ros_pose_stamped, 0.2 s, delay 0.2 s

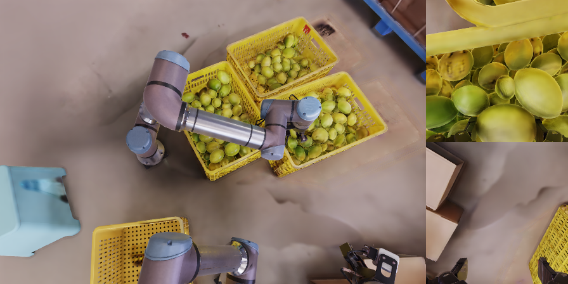R 376 -440 429, 48 2 -87, 0 100 2, 88. L 621 0 227, 26 -3 -96, 38 92 7, 71. Camera 89 -85 1158, 19 27 -95, 82 -57 0
right_pose: {position: {x: 0.3764, y: -0.4397, z: 0.4291}, orientation: {x: 0.004, y: 0.968, z: 0.011, w: 0.250}}
right_gripper: {position: 0.0876}
left_pose: {position: {x: 0.6214, y: 0.0001, z: 0.2272}, orientation: {x: 0.196, y: 0.971, z: 0.011, w: 0.133}}
left_gripper: {position: 0.0708}

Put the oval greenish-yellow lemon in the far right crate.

left_pose: {position: {x: 0.6158, y: 0.0040, z: 0.2531}, orientation: {x: 0.189, y: 0.973, z: 0.012, w: 0.133}}
left_gripper: {position: 0.0876}
